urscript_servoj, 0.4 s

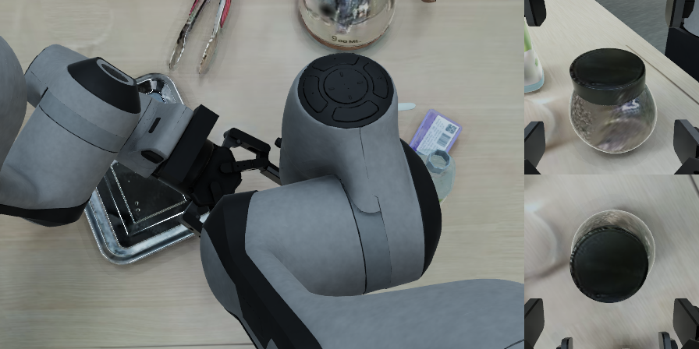R joints -3 -19 31 -161 16 144 88, 332 -97 145, 0 0 -100, -86 50 0, 85. L joints 1 25 -16 -134 -65 115 110, 355 -44 86, -40 -81 -43, -89 45 -1, 85. Camera 113 -34 893, 34 0 -94, -1 -100 0
servoj([-0.0609, -0.3309, 0.5466, -2.8084, 0.2871, 2.5048, 1.5416]) # right
rq_move(0) # right
servoj([0.0240, 0.4353, -0.2753, -2.3445, -1.1262, 1.9986, 1.9279]) # left
rq_move(0) # left

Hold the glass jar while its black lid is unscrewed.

servoj([0.0248, 0.5140, -0.2798, -2.2775, -1.0851, 1.9374, 1.9352]) # left
